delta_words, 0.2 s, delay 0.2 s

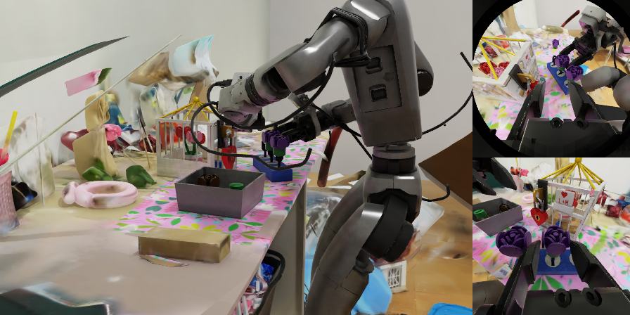R 88 286 1330, -92 30 -25, -27 -1 96, 44. L 32 236 1224, 22 42 88, 97 0 -25, 36. Camera 368, 0 24 97, 100 0 0

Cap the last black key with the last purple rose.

R right 5 up 4 away 1 tipaway 0 close 1 L tipaway 0 close 1
